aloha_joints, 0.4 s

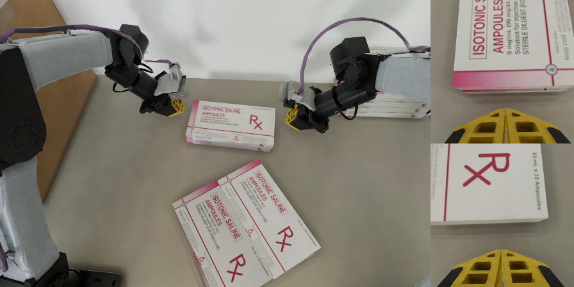R joints 10 121 84 -42 -35 -72, 409 -142 54, 7 60 -80, 100 -8 3, 0. L joints -8 128 97 -54 40 85, 422 147 61, -2 -64 -77, -100 6 -2, 0. Camera 60 2 560, 47 7 -88, 8 -100 -4
[-0.135, 2.230, 1.695, -0.947, 0.697, 1.475, 0.00, 0.172, 2.109, 1.474, -0.726, -0.613, -1.262, 0.00]

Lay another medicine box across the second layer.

[-0.147, 2.270, 1.676, -0.914, 0.695, 1.461, 0.00, 0.189, 2.145, 1.451, -0.681, -0.668, -1.247, 0.00]
